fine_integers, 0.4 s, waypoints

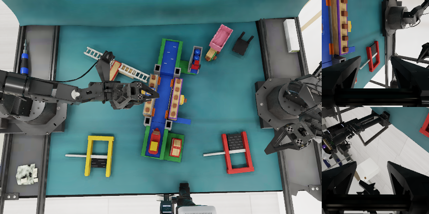R -167 -284 261, -43 68 -60, 6 -64 -77, 49. L -9 36 214, 12 -86 -49, -5 -50 86, 48. Camera -164 7 800, 21 0 -98, -2 -100 0
-16656,-28421,26083,-22325,-3011,4720,4868,-851,3605,21381,20879,177,1569,4771

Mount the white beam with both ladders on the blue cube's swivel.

-16654,-28411,26103,-22321,-2999,4723,4880,1786,10773,13865,24328,-502,4833,5006
